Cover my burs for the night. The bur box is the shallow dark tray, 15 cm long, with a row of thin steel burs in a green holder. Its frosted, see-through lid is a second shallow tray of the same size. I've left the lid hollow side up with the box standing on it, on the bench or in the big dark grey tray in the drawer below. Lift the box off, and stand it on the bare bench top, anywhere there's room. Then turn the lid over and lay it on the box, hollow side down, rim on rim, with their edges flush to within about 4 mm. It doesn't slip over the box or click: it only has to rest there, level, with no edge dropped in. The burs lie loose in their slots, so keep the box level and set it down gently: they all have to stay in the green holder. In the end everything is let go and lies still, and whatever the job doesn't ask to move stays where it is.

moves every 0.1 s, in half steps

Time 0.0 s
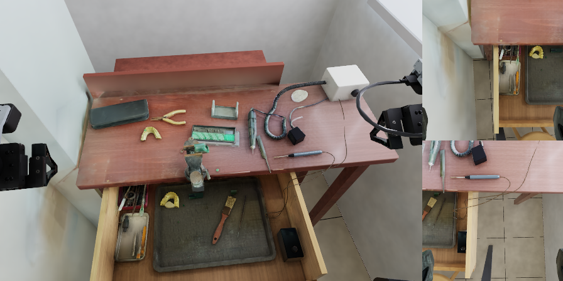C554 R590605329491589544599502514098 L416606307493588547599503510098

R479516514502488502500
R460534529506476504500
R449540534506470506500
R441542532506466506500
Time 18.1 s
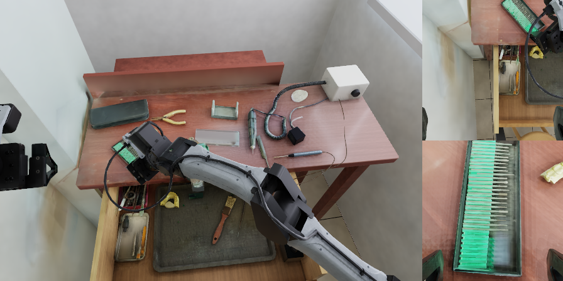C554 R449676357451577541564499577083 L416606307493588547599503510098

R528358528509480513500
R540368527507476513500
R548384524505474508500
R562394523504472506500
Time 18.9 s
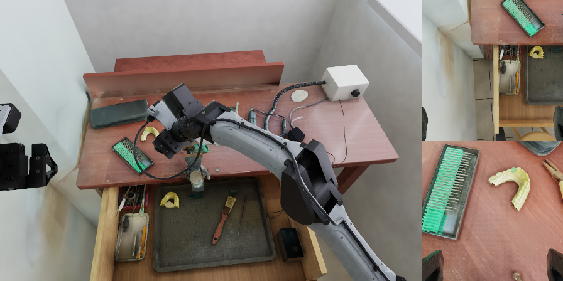C554 R467661369446579531550500586083 L416606307493588547599503510098

R551404518507476509500
R553406520509476511500
R557408516509472511500
R567410517507470509500
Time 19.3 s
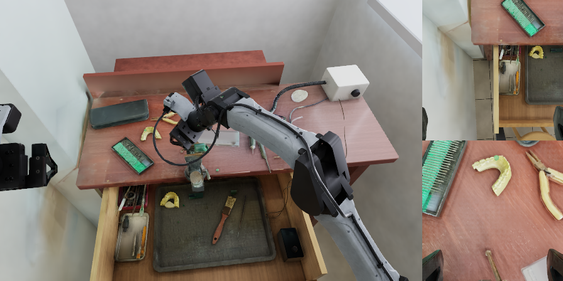C554 R478659373446580525543502590083 L416606307493588547599503510098

R555412516509474511500
R553416520511474513500
R553416518513472513500
R563418519513470513500
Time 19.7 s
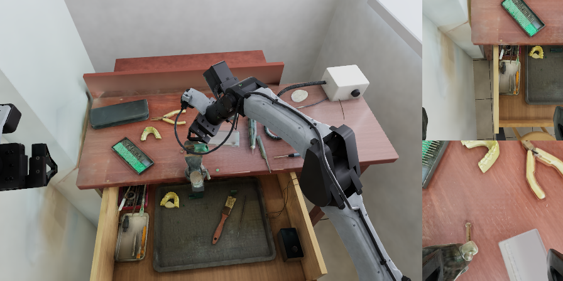C554 R488660377445582519537504593083 L416606307493588547599503510098

R549418518515474511500
R549430518515474511500
R545442515515472513500
R553462514513468511500
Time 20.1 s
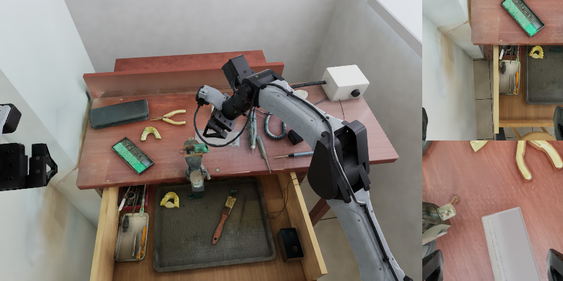C554 R499660380444582513528503596083 L416606307493588547599503510098

R543462511511474511500
R534488507511474511500
R520508500509474509500
R519526493505474508500
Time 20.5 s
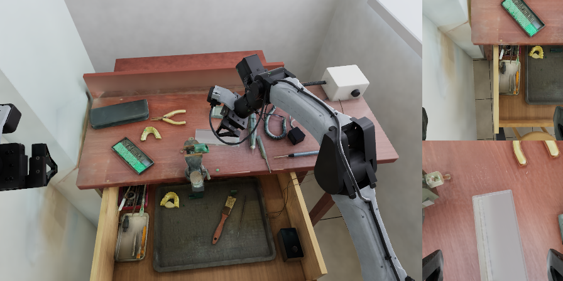C554 R506662382443582510519501598083 L416606307493588547599503510098

R518528495504478506500
R514520497501482508500
R506520496502484506500
R500518494501486508500
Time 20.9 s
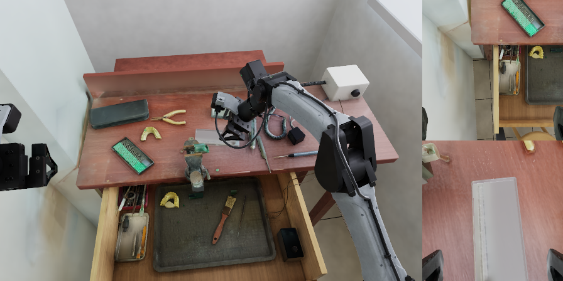C554 R509667382443582507512500599083 L416606307493588547599503510098

R500516494501488508500
R500514496499490508500
R500510496499490508500
R502508498499492508500
